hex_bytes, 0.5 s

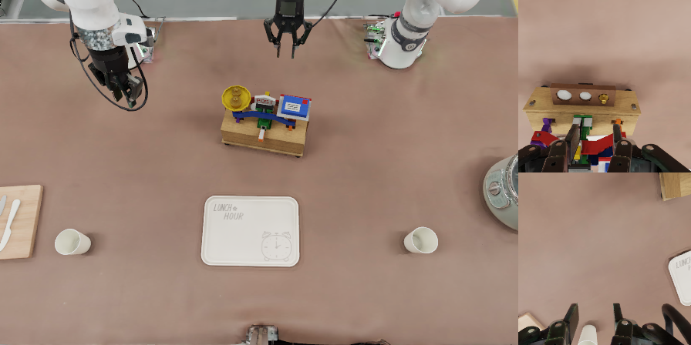R -357 712 449, -11 96 -24, 90 0 -43, 37. L 65 793 654, -5 87 -49, 99 -1 -11, 35. Camera 1050, -2 94 33, 100 2 0

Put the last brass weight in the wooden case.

8008008008008008002CC80F8088027FE8018022C5
